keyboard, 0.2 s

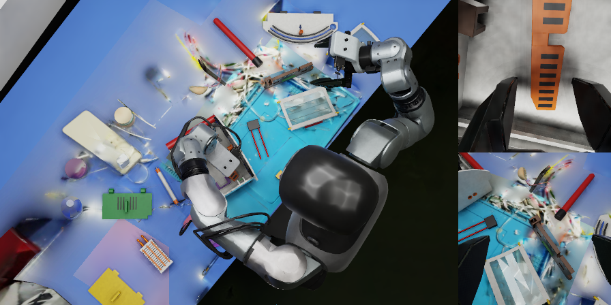R 196 1011 384, -79 60 11, 16 4 99, 82. L -57 1179 213, 0 100 -1, -64 -1 -77, 44. Camera 1206, 0 98 18, 100 0 0

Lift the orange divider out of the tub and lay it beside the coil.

L> x44
